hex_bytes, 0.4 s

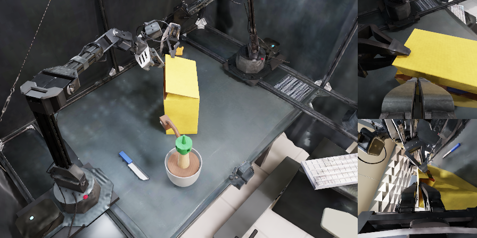R -29 677 853, 2 1 -100, -31 95 0, 3. L -65 683 818, 68 70 21, 29 0 -96, 0. Camera 918, 0 78 63, 100 0 0

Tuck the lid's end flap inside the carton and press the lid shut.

7EF85581580F7E08E7FFF7C47FA8217F9811803FFF
